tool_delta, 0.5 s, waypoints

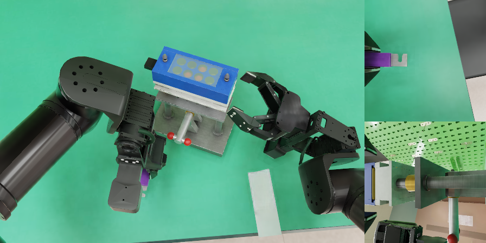R 104 633 400, -88 -34 34, -36 -1 -93, 75. L -76 775 301, 0 100 0, -99 0 15, 20. Camera 831, 0 88 47, 100 0 0

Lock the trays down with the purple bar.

R499499498500500500501 L487438348503483434480
